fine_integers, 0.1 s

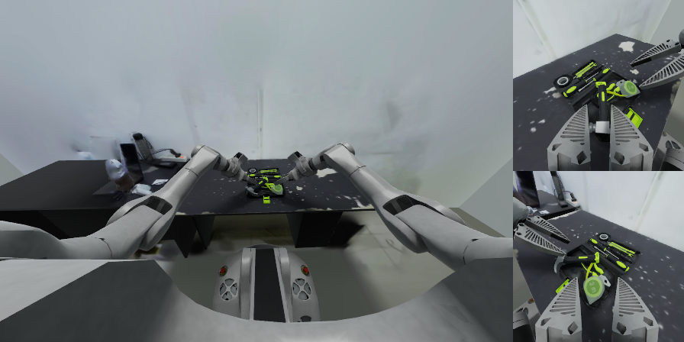R 447 -108 104, 50 48 -72, 70 -71 1, 87. L 453 65 99, 49 -48 -73, -71 -71 -1, 50. Base. Camera -236 24 616, 84 1 -55, 0 -100 -2
44709,-10789,10354,-24772,-10238,-10021,8747,45283,6508,9868,24853,-10308,9875,5036,0,0,0

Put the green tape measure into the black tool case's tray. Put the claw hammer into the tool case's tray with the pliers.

43675,-13881,12497,-24387,-10050,-10505,8929,44449,9639,12206,24519,-10059,10520,5124,-1,0,0
